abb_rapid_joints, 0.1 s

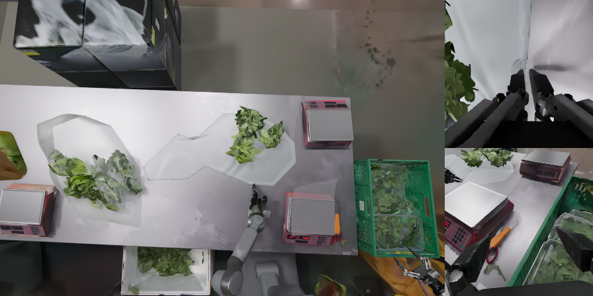R joints -151 36 141 90 56 -29 -77, 300 -575 306, 73 39 -56, 48 -88 3, 88. L joints 130 68 -69 -89 -50 26 -3, 699 113 17, 72 -13 -69, -68 12 -73, 9. Camera 780 316 1458, 13 -1 -99, -9 -100 0
T_ROB_R: MoveAbsJ [-151.5,36.5,140.6,90.3,55.7,-29.3,-77.2], vmax, fine, tool0;
T_ROB_R: g_MoveTo 88.2;
T_ROB_L: MoveAbsJ [129.8,68.4,-69.1,-88.5,-49.8,26.0,-2.9], vmax, fine, tool0;
T_ROB_L: g_MoveTo 9.5;

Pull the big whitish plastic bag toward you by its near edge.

T_ROB_L: MoveAbsJ [131.5,71.8,-72.2,-86.3,-53.8,30.8,-3.7], vmax, fine, tool0;
T_ROB_L: g_MoveTo 0.0;
